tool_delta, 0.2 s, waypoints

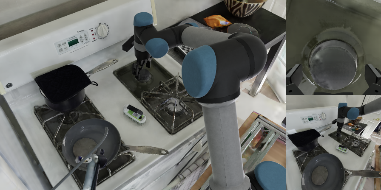R 7 904 907, 1 100 0, 53 0 85, 85. Camera 921, 0 76 65, 100 -1 0

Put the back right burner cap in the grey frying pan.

R500500500500500500468
